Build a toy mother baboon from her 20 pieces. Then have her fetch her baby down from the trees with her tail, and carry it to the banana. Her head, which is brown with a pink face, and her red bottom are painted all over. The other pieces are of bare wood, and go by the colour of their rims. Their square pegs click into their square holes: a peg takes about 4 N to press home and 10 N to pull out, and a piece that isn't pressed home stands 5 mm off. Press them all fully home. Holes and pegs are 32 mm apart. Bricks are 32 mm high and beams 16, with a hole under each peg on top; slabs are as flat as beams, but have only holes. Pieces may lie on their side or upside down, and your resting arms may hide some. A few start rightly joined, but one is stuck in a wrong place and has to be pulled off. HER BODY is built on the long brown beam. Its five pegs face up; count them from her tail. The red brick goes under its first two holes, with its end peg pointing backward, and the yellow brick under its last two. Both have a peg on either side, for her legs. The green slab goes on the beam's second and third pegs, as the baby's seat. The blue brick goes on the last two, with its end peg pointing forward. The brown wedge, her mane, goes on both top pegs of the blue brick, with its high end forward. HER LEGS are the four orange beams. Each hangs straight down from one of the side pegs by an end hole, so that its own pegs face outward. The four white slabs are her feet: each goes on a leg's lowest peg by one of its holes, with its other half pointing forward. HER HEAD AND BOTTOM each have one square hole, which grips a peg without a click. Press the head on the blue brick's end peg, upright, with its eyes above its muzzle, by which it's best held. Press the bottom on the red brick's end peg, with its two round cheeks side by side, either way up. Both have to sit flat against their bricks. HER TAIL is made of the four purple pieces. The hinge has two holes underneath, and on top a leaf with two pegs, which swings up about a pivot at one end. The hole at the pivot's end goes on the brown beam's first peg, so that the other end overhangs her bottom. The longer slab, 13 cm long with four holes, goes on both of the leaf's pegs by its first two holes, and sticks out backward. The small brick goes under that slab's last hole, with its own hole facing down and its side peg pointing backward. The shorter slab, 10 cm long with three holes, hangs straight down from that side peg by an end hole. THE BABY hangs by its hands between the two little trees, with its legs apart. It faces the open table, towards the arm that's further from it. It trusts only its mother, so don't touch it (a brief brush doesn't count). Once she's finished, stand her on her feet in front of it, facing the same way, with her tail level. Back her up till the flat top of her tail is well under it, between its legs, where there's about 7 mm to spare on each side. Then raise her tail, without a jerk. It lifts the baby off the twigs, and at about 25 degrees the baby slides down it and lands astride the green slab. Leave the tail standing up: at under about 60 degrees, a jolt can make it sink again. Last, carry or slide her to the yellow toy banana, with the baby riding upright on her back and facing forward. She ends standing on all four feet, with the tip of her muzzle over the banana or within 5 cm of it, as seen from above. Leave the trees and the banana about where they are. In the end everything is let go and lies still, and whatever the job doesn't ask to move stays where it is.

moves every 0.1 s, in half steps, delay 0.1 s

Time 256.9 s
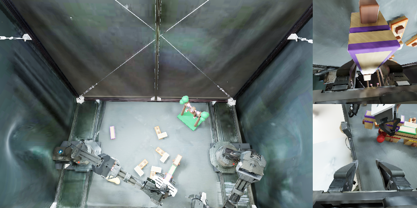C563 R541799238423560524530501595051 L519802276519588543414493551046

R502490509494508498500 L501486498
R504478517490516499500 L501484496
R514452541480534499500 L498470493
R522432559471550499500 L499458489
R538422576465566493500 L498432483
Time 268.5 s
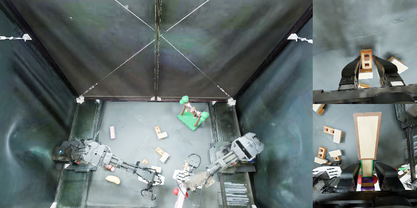C563 R541775274511596527593499464031 L493814274495600499402495518030

R500472531509496527490 L506416516490484491490
R501458544513494538490 L509384527484472483490
R494446554516492552490 L502362548475452477490
R487442559516490558490 L489358567469438475490
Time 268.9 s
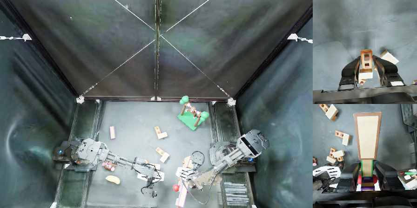C563 R540768281491594533592520467031 L492800278500600491400500502030

R465444557516494556490 L478358575462430472490
R447450552516496550490 L471362579461426469490
R423462550514502543490 L474374576459426469490
R404470550513506538490 L483382572459426469490
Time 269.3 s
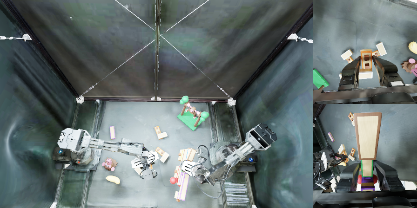C563 R530758290460582541580553472031 L488775293527592473413511451030

R404478551512508532490 L510390571457426468490
R408480544512506526490 L536396576457428468490
R429482533510504519490 L561404576459434469490
R448484526507502514490 L574410579461438469490
